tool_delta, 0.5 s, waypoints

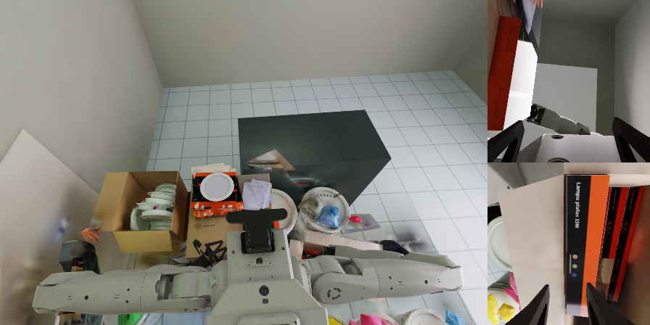R 409 1426 258, -3 99 -12, 23 12 97, 35. L -114 1097 293, 78 -6 62, -13 -99 6, 83. Camera 1220, -1 82 57, 100 2 0

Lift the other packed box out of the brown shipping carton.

R500500500500500500502 L528503446507513514501
